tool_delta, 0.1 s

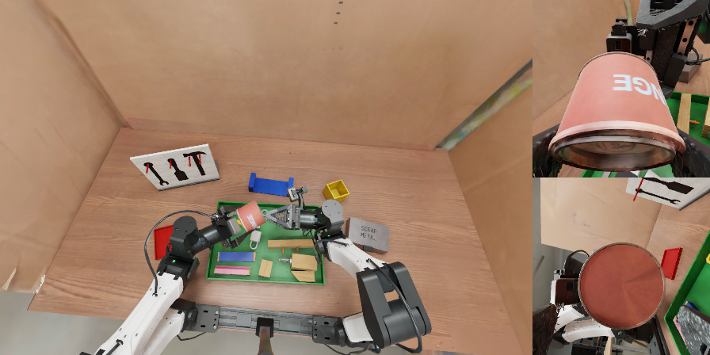R 16 665 230, -100 0 7, 2 97 26, 96. L -59 673 225, 84 19 50, 45 28 -85, 78. Camera 881, 1 87 48, 100 -1 0

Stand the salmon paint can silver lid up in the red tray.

R492506480500497504501 L500500500500500500459
